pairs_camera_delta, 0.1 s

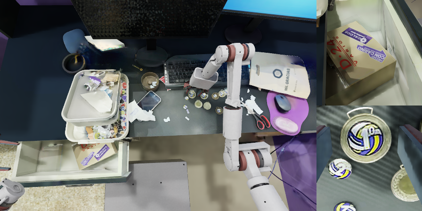R 168 -62 727, -3 26 97, 97 23 -3, 47. L -517 184 541, 90 22 37, -13 96 -25, 78. Camera 704, 3 -25 -97

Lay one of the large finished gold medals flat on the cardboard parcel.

R: position x=+0 y=+1 z=+3 rotation rx=-0.3 ry=+0.0 rz=-0.1 grip=+2 | L: position x=+0 y=+0 z=+0 rotation rx=-0.1 ry=+0.0 rz=-0.1 grip=-1
